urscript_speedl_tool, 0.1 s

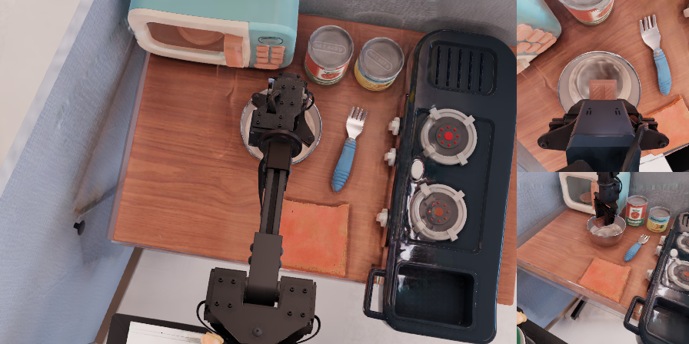R 32 913 226, -1 100 0, 78 1 -63, 33. Camera 992, 0 98 18, 100 0 0

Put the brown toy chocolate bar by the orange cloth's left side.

speedl(in_tool([0.018, -0.002, -0.013, 0.00, 0.00, 0.00]), a=5)
rq_move(255)
